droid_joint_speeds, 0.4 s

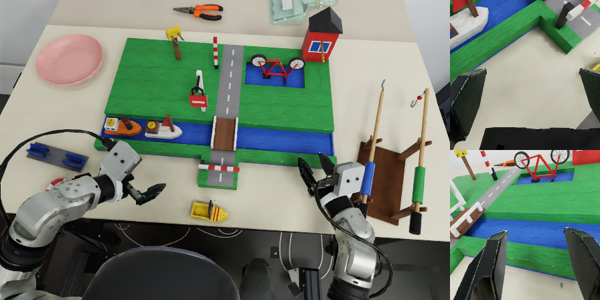R joints -6 -23 -21 -15 31 34 29, 337 -201 89, 91 39 -15, 36 -91 -21, 46. L joints -14 60 12 -37 -67 70 -10, 271 142 93, 56 -51 -65, -64 -77 6, 80. Camera 79 -37 660, 42 4 -91, 9 -100 0

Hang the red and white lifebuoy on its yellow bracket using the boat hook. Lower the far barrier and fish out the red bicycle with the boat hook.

[-0.02, -0.02, -0.40, -0.39, 0.26, 0.78, -0.65, 0.50, 0.98, -0.30, 0.75, 0.04, 0.41, -0.38, -0.22, 0.12]
